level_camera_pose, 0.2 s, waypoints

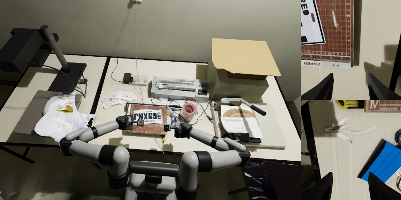R 201 1141 477, -6 100 6, 8 -5 100, 43. L -137 1130 527, 6 99 10, -7 11 -99, 43. Camera 1286, 1 83 56, 100 -1 0
R550785369494600506508495600043 L466782382506599510493511401043

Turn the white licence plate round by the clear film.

R542789380486598512508489599019 L470787393516598514492516402019
